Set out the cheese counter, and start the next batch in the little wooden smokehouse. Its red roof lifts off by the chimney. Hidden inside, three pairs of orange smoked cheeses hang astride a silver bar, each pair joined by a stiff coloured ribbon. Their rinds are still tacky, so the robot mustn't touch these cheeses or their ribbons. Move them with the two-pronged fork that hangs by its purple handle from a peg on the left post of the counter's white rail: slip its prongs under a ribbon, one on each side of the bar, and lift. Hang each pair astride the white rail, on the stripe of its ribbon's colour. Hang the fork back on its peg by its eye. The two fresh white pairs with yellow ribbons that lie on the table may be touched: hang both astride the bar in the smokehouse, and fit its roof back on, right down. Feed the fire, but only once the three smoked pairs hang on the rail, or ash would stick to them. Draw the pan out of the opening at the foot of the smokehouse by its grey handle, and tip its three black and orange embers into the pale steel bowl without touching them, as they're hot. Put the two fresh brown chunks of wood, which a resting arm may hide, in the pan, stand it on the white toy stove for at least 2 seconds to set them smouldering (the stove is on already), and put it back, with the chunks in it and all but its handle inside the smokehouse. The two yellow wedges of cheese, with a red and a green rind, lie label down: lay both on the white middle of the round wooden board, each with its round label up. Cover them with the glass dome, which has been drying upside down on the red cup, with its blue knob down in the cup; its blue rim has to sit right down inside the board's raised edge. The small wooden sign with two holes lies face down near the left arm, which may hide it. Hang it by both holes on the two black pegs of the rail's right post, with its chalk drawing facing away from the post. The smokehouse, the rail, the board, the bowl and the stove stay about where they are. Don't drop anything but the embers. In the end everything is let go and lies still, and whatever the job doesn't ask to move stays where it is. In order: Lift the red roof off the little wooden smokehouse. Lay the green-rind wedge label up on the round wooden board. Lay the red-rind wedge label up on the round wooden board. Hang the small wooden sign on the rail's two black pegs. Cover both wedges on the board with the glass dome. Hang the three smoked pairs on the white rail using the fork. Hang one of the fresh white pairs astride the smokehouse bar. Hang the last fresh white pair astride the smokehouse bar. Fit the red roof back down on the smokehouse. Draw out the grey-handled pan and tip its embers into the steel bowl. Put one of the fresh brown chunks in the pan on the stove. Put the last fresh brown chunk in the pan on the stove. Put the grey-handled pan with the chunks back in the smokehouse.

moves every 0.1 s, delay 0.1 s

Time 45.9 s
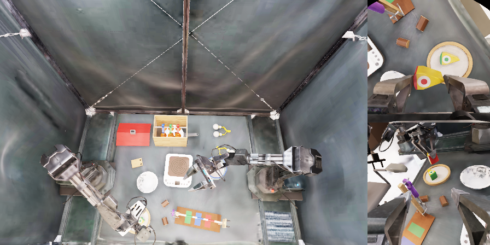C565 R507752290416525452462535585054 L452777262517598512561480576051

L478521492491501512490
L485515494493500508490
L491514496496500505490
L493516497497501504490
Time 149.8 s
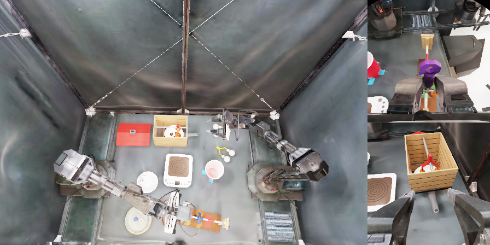C565 R534753365410541513515501599044 L511749259572568486516503599014

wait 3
L500509501
L500517501
L500520501
L500520500
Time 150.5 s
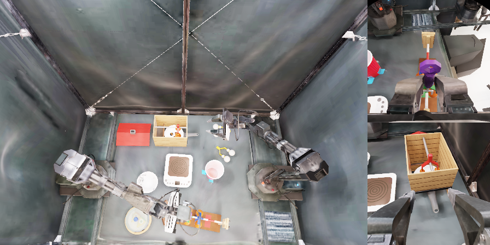C565 R534753365410541513515501599044 L511752259572568487516503599014

L501519500
L500518500
L494512501
L490506502
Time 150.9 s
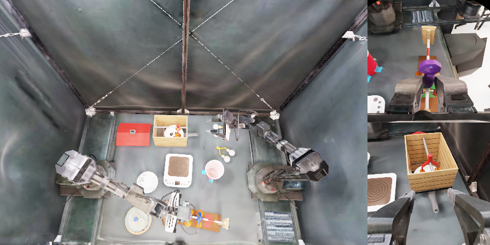C565 R534753365410541513515501599044 L511758260572568487516503599014

L489499501
L491499500
L491499499
L489499499
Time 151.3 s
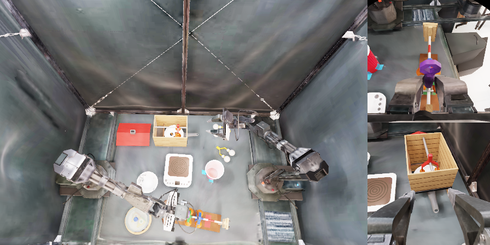C565 R534753365410541513515501599044 L509759261572568487515503599014

L487499498
L487499498
L490499497
L493498496
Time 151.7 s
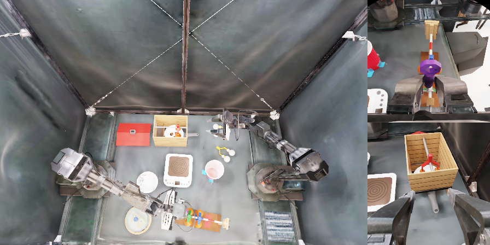C565 R534753365410541513515501599044 L507759262572568487515503599014

L495499496
L495499496
L495499496
L495499495
L497499496
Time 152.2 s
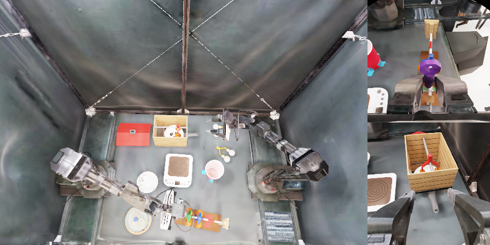C565 R534753365410541513515501599044 L506759262572568487515502599014

L498499497
L499499498
hold
hold
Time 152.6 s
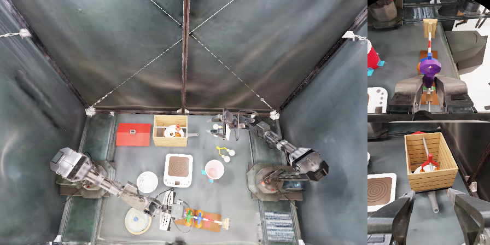C565 R534753365410541513515501599044 L505759261572568487515502599014

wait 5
L500486500
L500473499
L502462498
L503457498
L508446498
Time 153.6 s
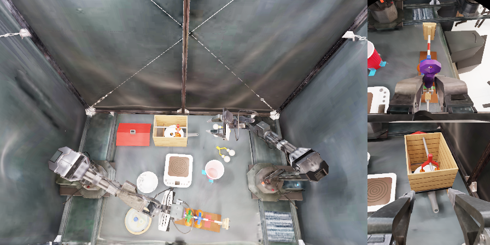C565 R534753365410541513515501599044 L505752261571570487516502599014

L512437498
L509449513495498497490
L505470529491495495490
L505482535491494494490
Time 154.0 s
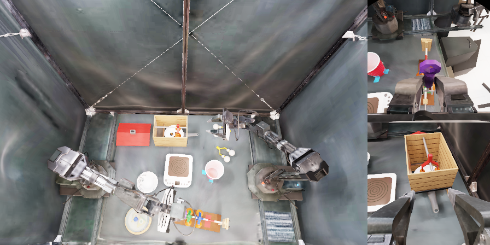C565 R534753365410541513515501599044 L506737260571569485517504598014

L502491541491493494490
L498500542490494494490
L496502543490494493490
L497502546491494494490
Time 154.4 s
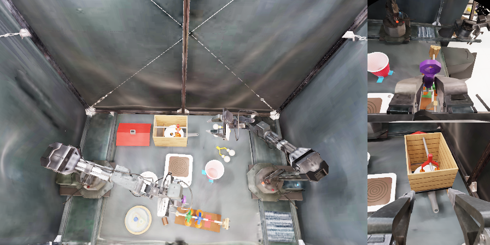C565 R534753365410541513515501599044 L505733273577561481511516598014

L496502546492494495490
L495503546493495496490
L498502532495496498490
L497502532495496499490
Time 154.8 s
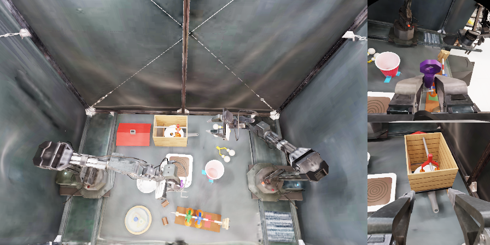C565 R534753365410541513515501599044 L503733288582554480507524597014

L495503536496497499490
L494502545496496499490
L497502535496495500490
L496502533497496500490
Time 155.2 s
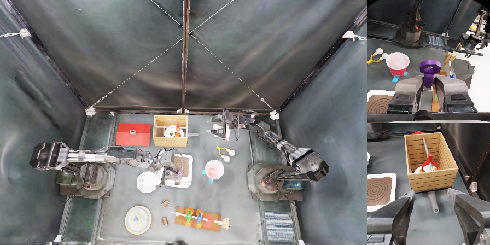C565 R534753365410541513515501599044 L501733299583552481505527596014

L495502534
L493502544498497500490
L496502534497496500490
L495502532497497501490
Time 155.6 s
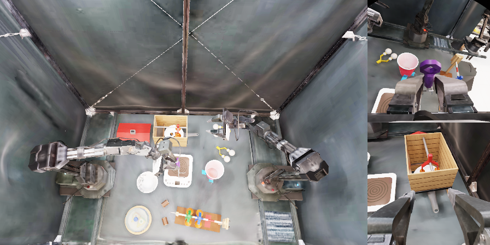C565 R534753365410541513515501599044 L499732310584551481504529596014

L494502534
L492502544
L496499534499497500490
L497499533499497500490
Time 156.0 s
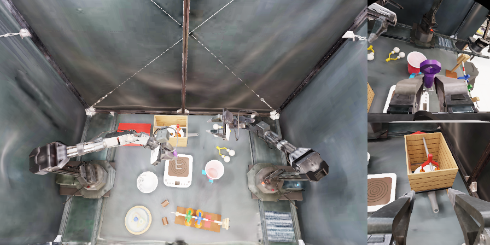C565 R534753365410541513515501599044 L496733321584552482502530595014

L498498535
L496499546
L498500536498497500490
L498499534499498501490
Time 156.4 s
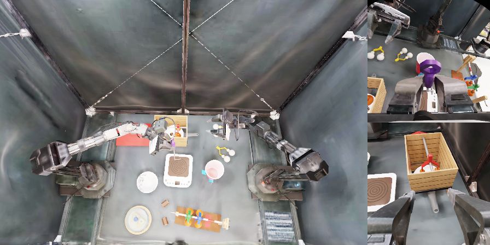C565 R534753365410541513515501599044 L494732332584552483501530596014

L498500536
L496501546500499501490
L497500536
L498501535501498501490
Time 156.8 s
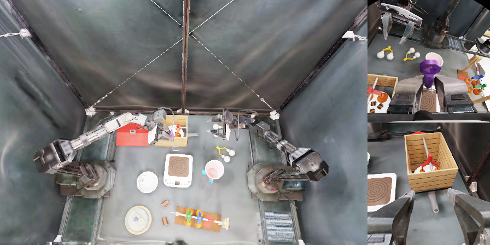C565 R534753365410541513515501599044 L492732341583553483501529596014

L498502537503500502490
L496503546504499503490
L496506551506499505490
L498508550509500506490
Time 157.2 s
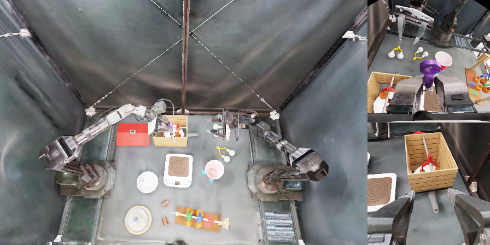C565 R534753365410541513515501599044 L490733354581556486500525597014

L500507537507501505490
L501509532508501506490
L501510530509502506490
L501510530509501506490
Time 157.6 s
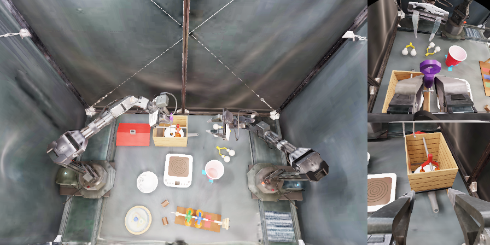C565 R534753365410541513515501599044 L490735366577563490500514599014

L501508526507500504490
L501510519505500503490
L501511514503500501490
L501510512
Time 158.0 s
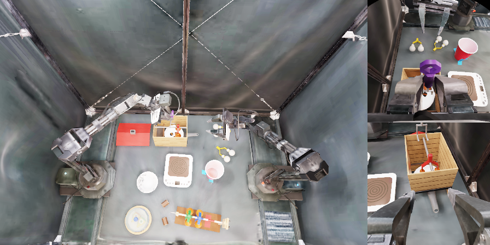C565 R534753365410541513515501599044 L490739371573568495502506600014

L500510510
L499514509
L499514508499499501490
L499514508
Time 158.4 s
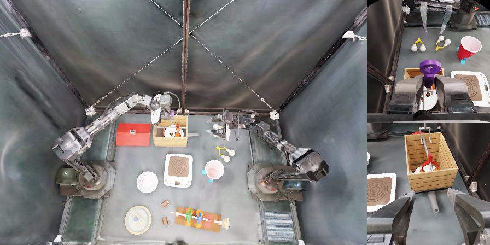C565 R534753365410541513515501599044 L491741372573568496502504600014

L499512507
L499509507
L499507506
L499507506
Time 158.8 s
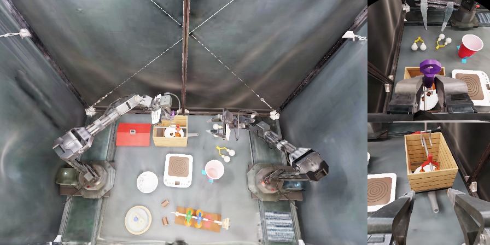C565 R534753365410541513515501599044 L491742373573568496502504600014

L499507506
L499506507
L499504505
L499501503
hold
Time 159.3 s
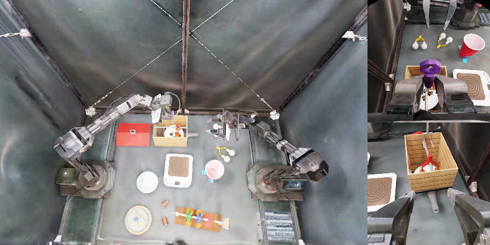C565 R534753365410541513515501599044 L490744374573568496501505600014

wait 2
L500507500
L500514501
L500520500
L499522500
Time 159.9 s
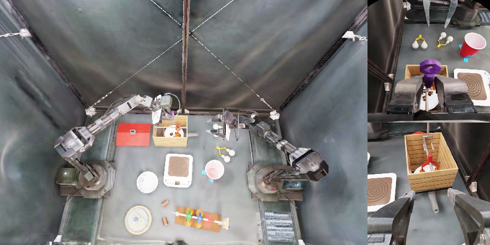C565 R534753365410541513515501599044 L490747374573568496502504600014

L499522500
L499522501
L499521500
L499521500
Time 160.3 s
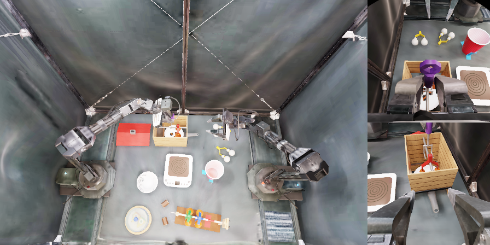C565 R534753365410541513515501599044 L490754375573568496502504600014

L499513500
L505507500
L509503500
L512500499
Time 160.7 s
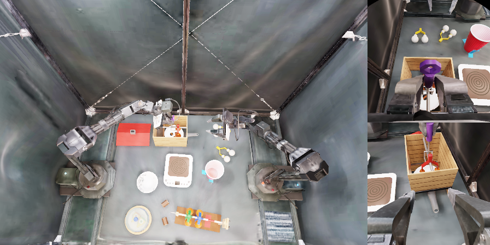C565 R534753365410541513515501599044 L490758375573568496501505600014

L511495498
L511495497
L512494496
L513495497
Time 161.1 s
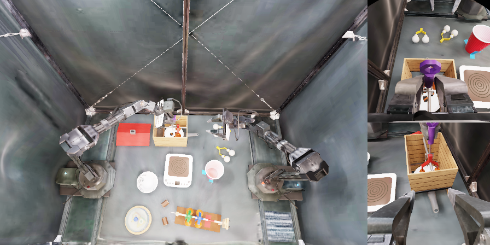C565 R534753365410541513515501599044 L493760376572569496500505600014

L513495497
L513494497
L509495497
L507494497
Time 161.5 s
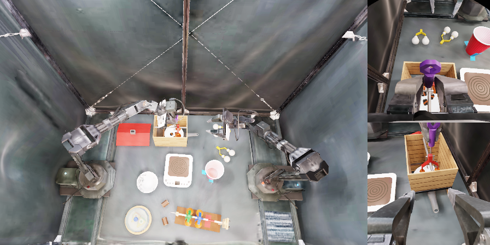C565 R534753365410541513515501599044 L495760376572569496500505600014

L505495497
L505494497
L505494497
L505494497
L503496498
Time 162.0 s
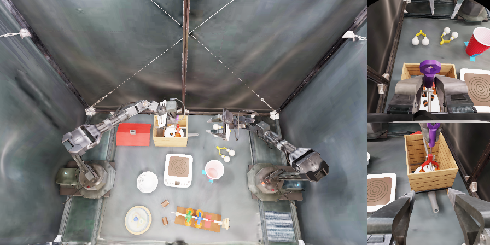C565 R534753365410541513515501599044 L496759375572569496501505600014

L502497498
L501497499
hold
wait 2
R502507499497502493490 L500490500
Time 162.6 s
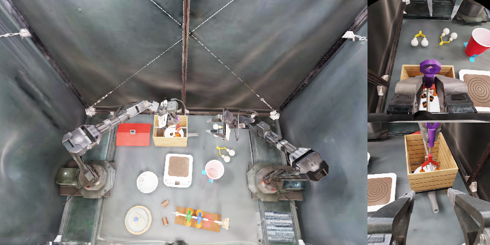C565 R534753365410541513515501599044 L497759375573569496501505600014

R505512498494504486490 L499481500
R506513498493505482494 L498475499
R504510497495504482500 L498471499
R504508497497503483500 L497462499502500498490
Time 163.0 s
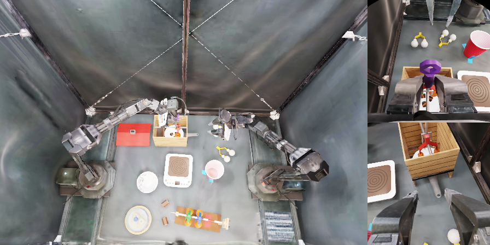C565 R537759364419558513522510597035 L497754375572569495501506600014

R504507498498502484500 L497455499502500497490
R502504499499502487500 L496458499502500497490
R502506499498502488500 L496457501502499497490
R502509498496502487500 L495455501502499496490
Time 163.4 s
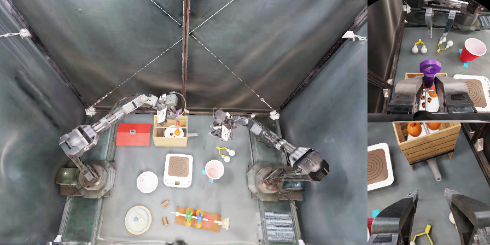C565 R539763363432572512529511595035 L497742374573568495501505600014

R502508499496501488500 L495458501501499496490
R502508499496501487500 L496458496501499496490
R503510498496502485500 L497457494501499497490
R501507499497502488500 L498462493502499497490
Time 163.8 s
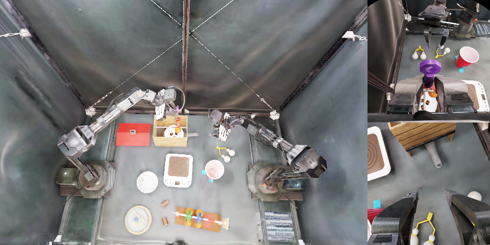C565 R541767363445583509535513593035 L496730373575566496501506600014

R501507499497502489500 L503474481502501497490
R502508499496502488500 L509483468502502498490
R502508499497502488500 L512488462501502498490
R501508499497502488500 L512495459
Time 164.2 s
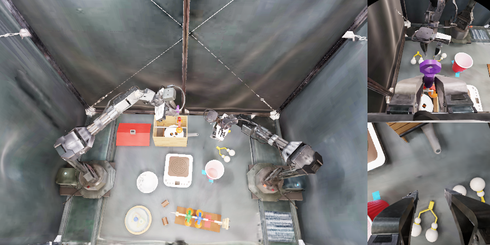C565 R542771362459591505541514590035 L498721367577564497501504600014

R501508499496502488500 L511499461500502500490
R502508499496502487500 L512500461
R502507500496502487500 L512501461501502500490
R502507499496502488500 L512501460
